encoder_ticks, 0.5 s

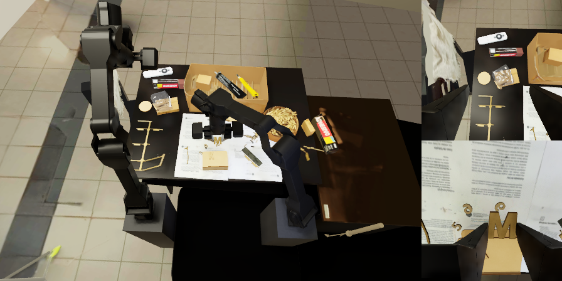R joints 47 123 104 -73 0 43, 273 21 62, -4 -3 -100, 7 -100 3, 28. L joints 5 102 131 -86 1 2, 392 303 334, 55 2 -84, 3 -100 0, 67. Camera -180 35 934, 46 1 -89, 4 -100 1
2586,3451,3231,1212,2044,2536,28,2102,3211,3538,1075,2064,2076,67

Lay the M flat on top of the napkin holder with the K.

2647,3325,3132,1186,2039,2596,25,2102,3211,3538,1075,2064,2076,67
